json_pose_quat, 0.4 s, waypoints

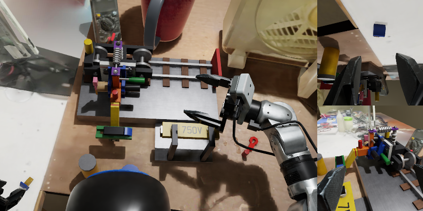R 312 -142 161, 38 92 -9, 92 -38 2, 81. L 152 225 65, 52 -27 -81, 45 89 -1, 38. Camera -3 -2 716, 46 -10 -88, -5 -99 9
{"right": {"position": [0.312, -0.142, 0.161], "rotation": [0.370, -0.610, -0.416, -0.564], "gripper": 0.081}, "left": {"position": [0.152, 0.225, 0.065], "rotation": [0.296, 0.219, 0.927, -0.073], "gripper": 0.038}}

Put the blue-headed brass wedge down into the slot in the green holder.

{"right": {"position": [0.314, -0.146, 0.158], "rotation": [0.366, -0.620, -0.409, -0.561], "gripper": 0.082}, "left": {"position": [0.149, 0.231, 0.057], "rotation": [0.275, 0.212, 0.935, -0.066], "gripper": 0.039}}
